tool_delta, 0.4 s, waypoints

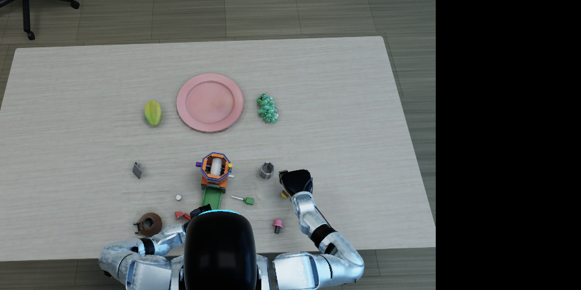R 215 1046 271, -25 96 -12, -38 1 92, 45, tips -52 56 120, -53 109 128, -62 41 42. L -44 1057 196, 16 70 69, 98 -3 -19, 11, tips 5 79 129, 4 93 126, 45 43 58. Camera 1082, -1 92 38, 100 1 0

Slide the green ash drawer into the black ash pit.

R500500500499500499496t500500500i500501500 L533500536500501501489t500500500i500500500
